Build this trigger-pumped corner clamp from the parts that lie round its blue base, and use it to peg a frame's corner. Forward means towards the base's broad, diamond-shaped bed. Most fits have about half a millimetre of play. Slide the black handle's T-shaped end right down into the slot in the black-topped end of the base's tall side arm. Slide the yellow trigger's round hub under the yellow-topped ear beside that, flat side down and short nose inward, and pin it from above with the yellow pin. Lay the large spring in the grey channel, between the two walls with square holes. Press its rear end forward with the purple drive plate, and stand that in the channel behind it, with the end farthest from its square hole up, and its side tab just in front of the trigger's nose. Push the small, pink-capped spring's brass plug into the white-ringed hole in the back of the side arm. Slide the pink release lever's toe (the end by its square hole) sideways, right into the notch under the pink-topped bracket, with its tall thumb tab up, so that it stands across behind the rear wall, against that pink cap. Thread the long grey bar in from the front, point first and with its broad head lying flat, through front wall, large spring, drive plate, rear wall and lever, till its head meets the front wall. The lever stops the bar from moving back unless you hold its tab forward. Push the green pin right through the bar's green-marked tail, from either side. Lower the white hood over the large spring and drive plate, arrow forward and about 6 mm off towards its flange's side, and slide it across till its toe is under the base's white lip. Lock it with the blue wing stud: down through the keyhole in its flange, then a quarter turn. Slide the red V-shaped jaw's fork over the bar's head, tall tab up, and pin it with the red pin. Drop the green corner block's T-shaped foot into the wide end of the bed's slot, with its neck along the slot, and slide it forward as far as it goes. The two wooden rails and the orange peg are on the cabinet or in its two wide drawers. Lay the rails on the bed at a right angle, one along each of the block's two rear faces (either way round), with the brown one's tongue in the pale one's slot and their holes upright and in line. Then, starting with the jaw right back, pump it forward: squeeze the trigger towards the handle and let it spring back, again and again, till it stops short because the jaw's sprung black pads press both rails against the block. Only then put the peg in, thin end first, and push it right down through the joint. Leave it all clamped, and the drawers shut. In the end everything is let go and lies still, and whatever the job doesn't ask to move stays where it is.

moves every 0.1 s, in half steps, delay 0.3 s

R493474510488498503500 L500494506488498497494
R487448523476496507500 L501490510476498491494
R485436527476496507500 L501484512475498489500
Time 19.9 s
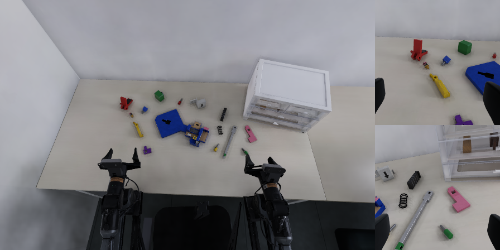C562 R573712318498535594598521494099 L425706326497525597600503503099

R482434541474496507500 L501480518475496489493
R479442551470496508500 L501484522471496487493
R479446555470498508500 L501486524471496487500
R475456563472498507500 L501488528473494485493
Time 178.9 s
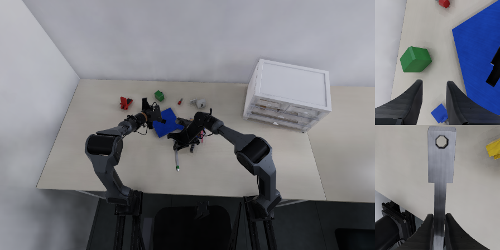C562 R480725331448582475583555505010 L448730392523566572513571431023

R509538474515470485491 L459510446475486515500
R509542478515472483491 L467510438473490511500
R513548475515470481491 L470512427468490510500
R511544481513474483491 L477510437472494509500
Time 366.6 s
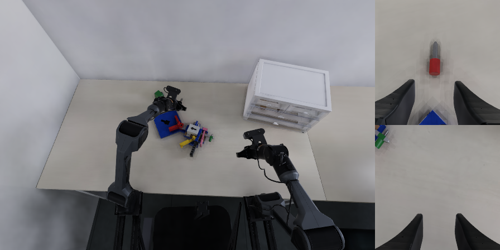C562 R564714325491592538598501520031 L480743408526580554590500457038

R506506496
R504504498
hold
hold
hold
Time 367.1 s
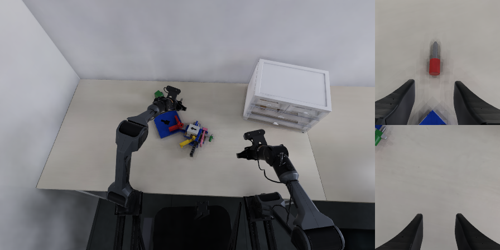C562 R565715325492592537598501519031 L480743408526580554590500457038

hold
L503512510
L505524518
L507526520
L507532518
L507532514
L507528514
L505522510
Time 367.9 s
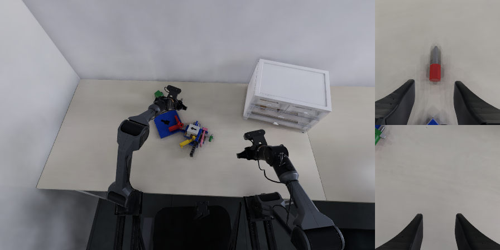C562 R565715324492593537598501519031 L481744411526579555590500457038

L504520508
L505520510
L505522510
L505524510
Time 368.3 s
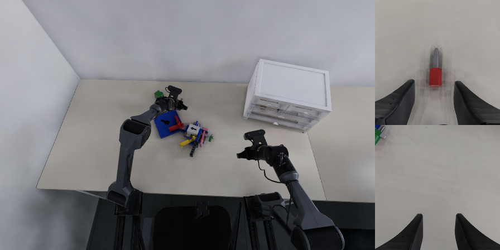C562 R565715324492593537598501519031 L482747412526580555590500457038

L502520506
L502516502
L502512500
L502512500
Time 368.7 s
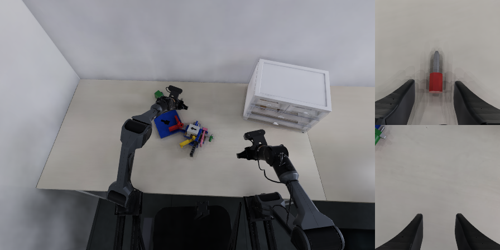C562 R565715324492593537598501519031 L483749414526579555590500457038

L502512500
L500512500
L500510498
L500506498
hold
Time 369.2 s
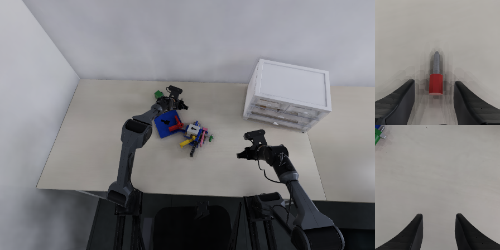C562 R565715324492593537598501519031 L483750415526579555590500457038

hold
L500500500500500500468
L500500500500498500468
L500500500500498500483
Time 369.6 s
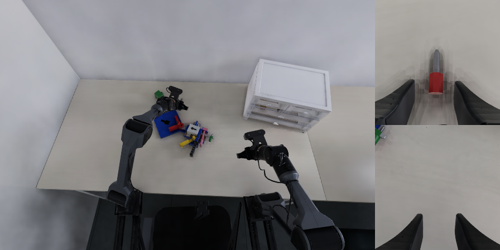C562 R565715324492593537598501519031 L483751414526580555590500457038

L502500500500500498493
L502500500500500498493
L502500500500500500493
hold
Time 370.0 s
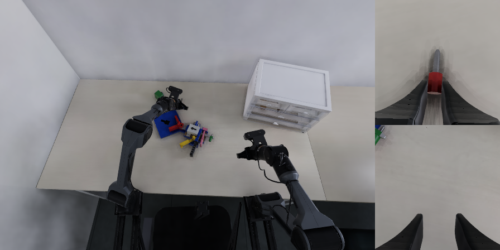C562 R565715324492593537598501519031 L483751414526580555590500457013

hold
hold
hold
L500478498
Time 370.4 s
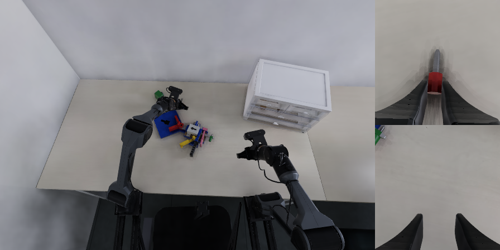C562 R565715324492593537598501519031 L483751414526580555590500457013

L500456496
L503448488500510508490
L509444482505518514490
L515454473507528522490
L516466465508536530490
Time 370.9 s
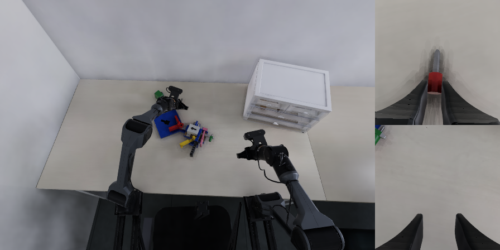C562 R565715324492593537598501519031 L483749414526581554590500457013

L512478457506538534490
L510484453506540536490
L506484454506538534490
L506482456508538534490
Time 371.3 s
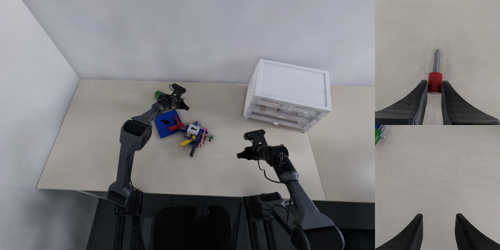C562 R565715324492593537598501519031 L485742410525581553583511445013

L504482458508538534490
L502480458508540534490
L500480458508540534490
L498480460508538536490
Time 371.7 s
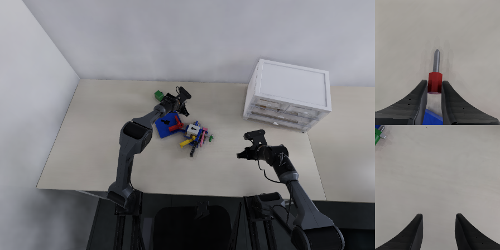C562 R565715324492593537598501519031 L487741405522583551568524431013

L498480460508538536490
L496480460508538536490
L494480460508538534490
L494480460508538534490
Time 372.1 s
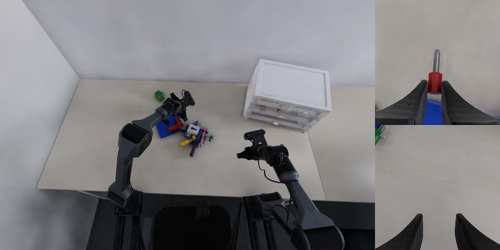C562 R565715324492593537598501519031 L488737398517585550543540419013

L492480462508538536490
L492478462508538536490
L490478464508536536490
L488478465508536536490
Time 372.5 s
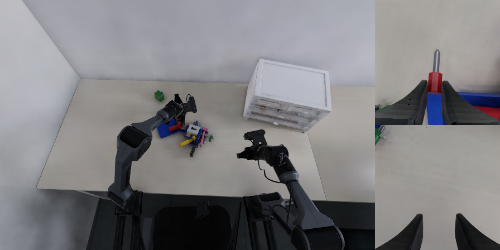C562 R565715324492593537598501519031 L488734393513585551516549414013

L488478467510536536490
L486478467510536536490
L486478467510536536490
L484476467510536538490
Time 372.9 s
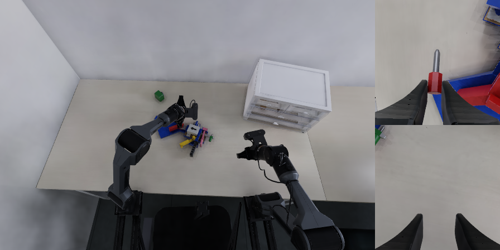C562 R565715324492593537598501519031 L488731388509585552493553416013

L484476469510536538490
L484474471510536538490
L483474471510536538490
L483474471510534538490
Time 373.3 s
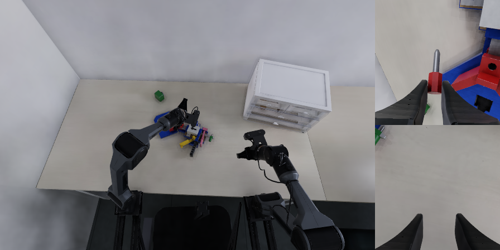C562 R565715324492593537598501519031 L487727383505583556463554424013

L483476473510534538490
L483478475510534538490
L485484479510534540490
L485490481508532542490
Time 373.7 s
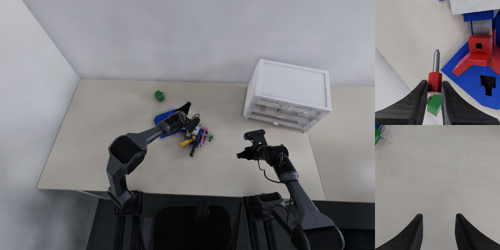C562 R565715324492593537598501519031 L486723379502580560439548438013

L487498483508532542490
L487504483506532542490
L489510485506530542490
L491512486506530544490
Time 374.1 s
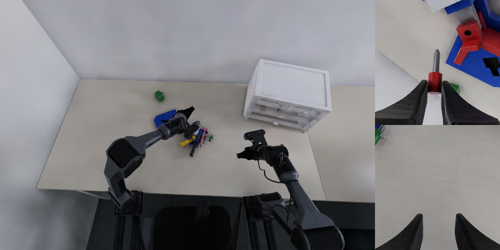C562 R565715324492593537598501519031 L486721377500577564420538454013

L491516488504530544490
L492522490504532546490
L490526493502524536490
L488526493501514526490
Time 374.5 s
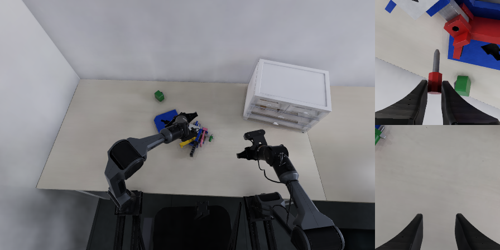C562 R565715324492593537598501519031 L487721375497573568407522471013

L488526495501508520490
L488524495501506516490
L488524495501504514490
L486522495499504512490
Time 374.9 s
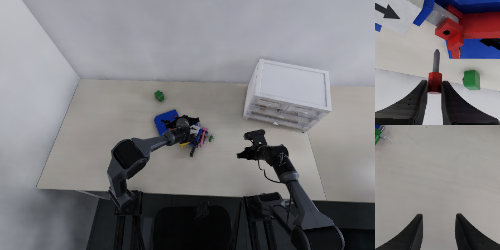C562 R565715324492593537598501519031 L488724374495571570402508484013

L488516497499502510490
L488512497498500508490
L488510497500500506490
L488508497500500506490
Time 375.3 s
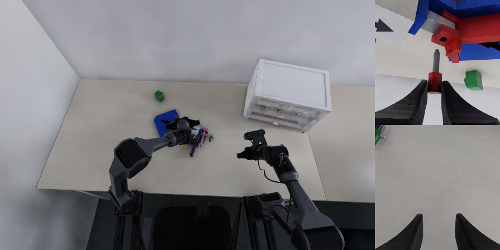C562 R565715324492593537598501519031 L488726374494571570401503488013

L488506497500500506490
L490508497
L490506497
L492504498
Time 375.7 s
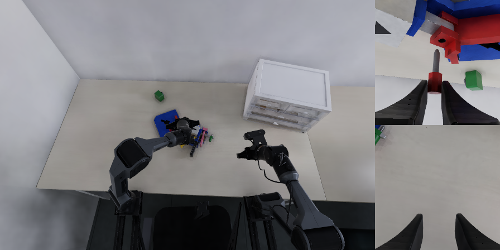C562 R565715324492593537598501519031 L488727374493571571401503488013

L494502498
hold
hold
hold
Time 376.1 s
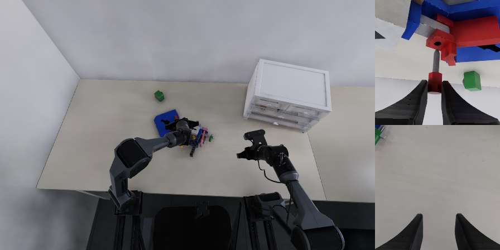C562 R565715324492593537598501519031 L487727373492571570401501488013

hold
L498506502
L498510502498498498490
L498510502
L500506502
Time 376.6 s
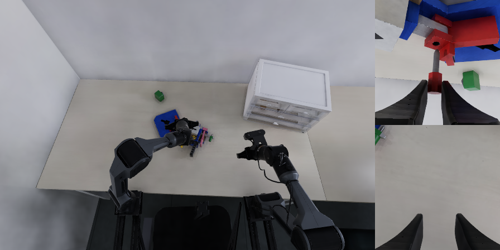C562 R565715324492593537598501519031 L487728373492570570401500488013

hold
hold
hold
L502500500
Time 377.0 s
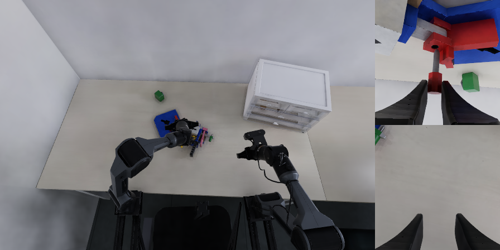C562 R565715324492593537598501519031 L486729373491571570401500488013

L504500500
L504500500
L504498500
hold
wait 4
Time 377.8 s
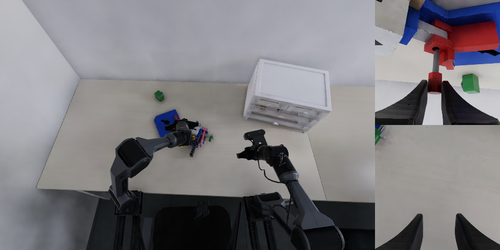C562 R565715324492593537598501519031 L487729373491571570401501487013

hold
L500500500
L500504500
L500506500
L498506500
L498508500
L496508500
L496512502
